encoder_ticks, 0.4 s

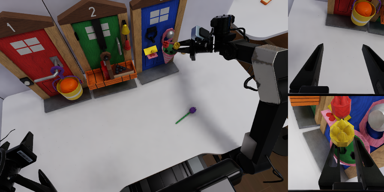R joints -4 121 -85 -3 57 -45, 494 -223 191, 52 79 -31, 84 -44 31, 18. L joints 0 66 -64 28 2 -8, 268 340 266, 86 3 -51, 9 -99 11, 58. Camera 66 70 677, 46 -16 -88, -34 -94 0
1998,3425,1078,2011,2693,1530,18,2050,2796,1317,2369,2069,1962,58

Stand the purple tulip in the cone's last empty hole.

1947,3366,1121,2077,2715,1509,26,2050,2796,1317,2369,2069,1962,59
